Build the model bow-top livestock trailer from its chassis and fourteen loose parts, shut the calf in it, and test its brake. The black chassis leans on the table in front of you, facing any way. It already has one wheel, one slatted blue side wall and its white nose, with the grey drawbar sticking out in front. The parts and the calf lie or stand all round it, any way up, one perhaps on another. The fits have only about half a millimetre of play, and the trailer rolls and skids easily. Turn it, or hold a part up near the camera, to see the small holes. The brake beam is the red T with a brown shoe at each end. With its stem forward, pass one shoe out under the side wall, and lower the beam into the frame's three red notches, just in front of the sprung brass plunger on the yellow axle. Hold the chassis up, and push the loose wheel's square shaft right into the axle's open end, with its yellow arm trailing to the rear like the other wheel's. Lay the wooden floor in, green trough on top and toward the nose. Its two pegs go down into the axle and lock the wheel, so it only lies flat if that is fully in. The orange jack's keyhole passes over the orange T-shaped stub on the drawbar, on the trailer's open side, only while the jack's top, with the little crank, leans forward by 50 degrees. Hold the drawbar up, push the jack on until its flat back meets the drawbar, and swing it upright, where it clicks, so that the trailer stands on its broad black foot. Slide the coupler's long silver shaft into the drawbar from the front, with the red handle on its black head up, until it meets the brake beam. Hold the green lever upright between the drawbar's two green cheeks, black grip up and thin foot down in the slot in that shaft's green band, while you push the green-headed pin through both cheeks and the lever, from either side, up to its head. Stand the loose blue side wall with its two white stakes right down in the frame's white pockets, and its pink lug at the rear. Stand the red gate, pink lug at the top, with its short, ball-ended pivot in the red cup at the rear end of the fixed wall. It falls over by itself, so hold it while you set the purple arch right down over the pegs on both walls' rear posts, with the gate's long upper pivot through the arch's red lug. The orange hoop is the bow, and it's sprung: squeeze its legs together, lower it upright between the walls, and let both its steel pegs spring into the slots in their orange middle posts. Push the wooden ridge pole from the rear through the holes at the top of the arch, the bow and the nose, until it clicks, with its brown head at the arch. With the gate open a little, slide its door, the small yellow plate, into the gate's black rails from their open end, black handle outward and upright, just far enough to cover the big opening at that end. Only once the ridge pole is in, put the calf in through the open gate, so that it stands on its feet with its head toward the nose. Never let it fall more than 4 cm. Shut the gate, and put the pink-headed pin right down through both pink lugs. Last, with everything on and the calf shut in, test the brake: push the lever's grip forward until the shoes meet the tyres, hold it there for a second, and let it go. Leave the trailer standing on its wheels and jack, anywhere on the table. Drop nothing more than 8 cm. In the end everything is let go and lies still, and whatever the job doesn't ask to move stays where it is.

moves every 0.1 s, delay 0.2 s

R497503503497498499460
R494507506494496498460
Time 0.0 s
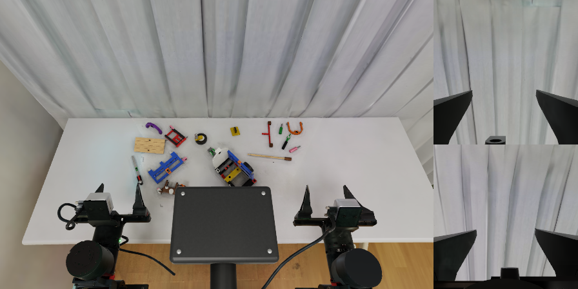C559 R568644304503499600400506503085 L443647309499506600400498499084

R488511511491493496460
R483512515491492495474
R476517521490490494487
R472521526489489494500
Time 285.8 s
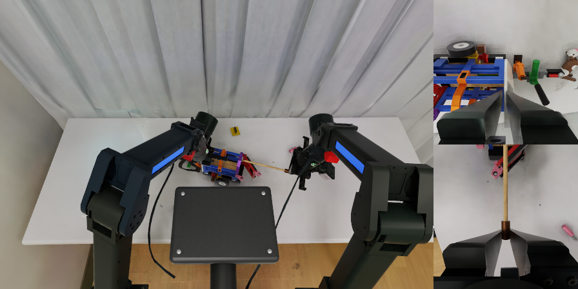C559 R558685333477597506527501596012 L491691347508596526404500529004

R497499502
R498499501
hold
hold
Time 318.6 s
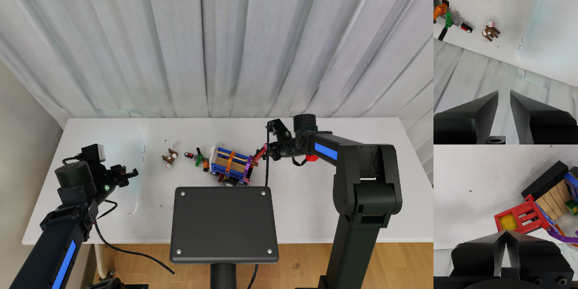C559 R546695358454581536415472455000 L435665328509564577405529488015

hold
hold
R501495497 L500501501498498497525
R502490495 L501502501496496494525
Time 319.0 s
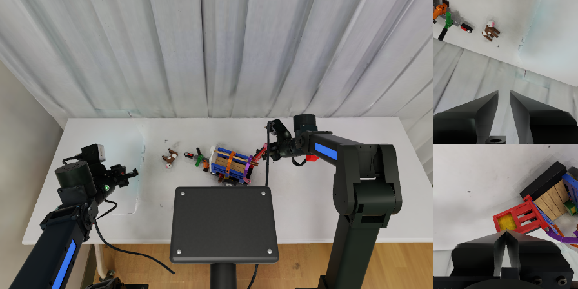C559 R545695358454581536416472455000 L435665328509564577405529488015

R505482493502502499500 L503505502493492490513
R507478492504503498500 L504507503491490488500
R517477484508507496500 L505512506488484483500
R527477478512510493500 L507515509485480479500
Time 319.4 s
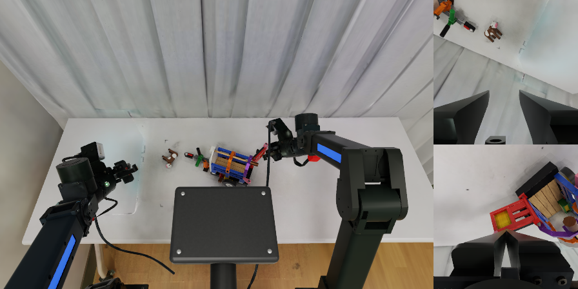C559 R546690356454581537416472454000 L435665329511567574408536481039

R537472471514513492500 L511520513482474476500
R542466467516513491500 L513523516479471475500
R542465467515513491500 L515527519478467476500
R539468469514512492500 L515529520478465478500
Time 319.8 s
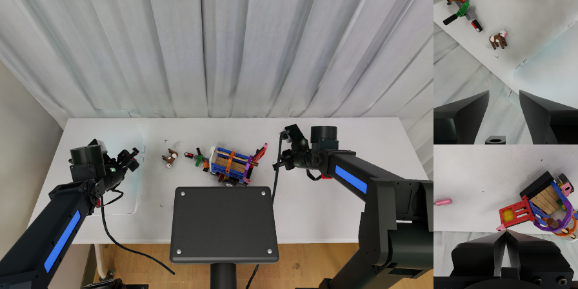C559 R556680344464577552409484461000 L439671335513576564429551452039

R531475475511510493500 L517532521477463481500
R525480480510509493500 L517533521477462483500
R519485486508507494500 L517534521477461485500
R516487489507507495500 L517535520477460488500
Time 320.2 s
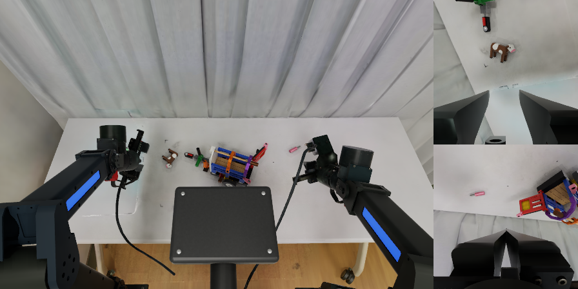C559 R569669332479569569404497473000 L445681345513587547471548417039

R512490493507506495500 L516534519477458491500
R510492495506506496500 L516534517477458494500
R508494499504504497500 L513532514477457497500
R506495501503503498500 L511531510477457499500
